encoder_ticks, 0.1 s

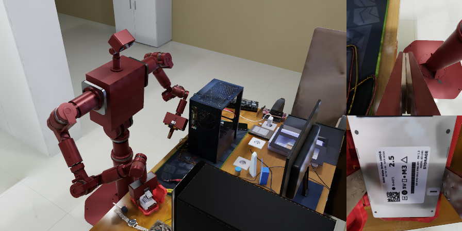R joints 140 -76 -112 -87 31 122 42, 403 -274 35, 1 2 -100, -28 -96 -3, 69. L joints 70 65 -48 -124 -55 76 31, 257 171 87, 2 -70 -71, -100 -3 0, 0. Base. Camera 1115 -1094 1292, -45 69 -56, 84 55 0
3638,1181,770,1061,2405,3431,2522,69,2844,2784,1506,636,1422,2914,2405,0,0,0,2048

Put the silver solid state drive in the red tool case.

3641,1181,768,1067,2404,3433,2521,74,2844,2784,1506,636,1422,2914,2405,0,0,0,2048
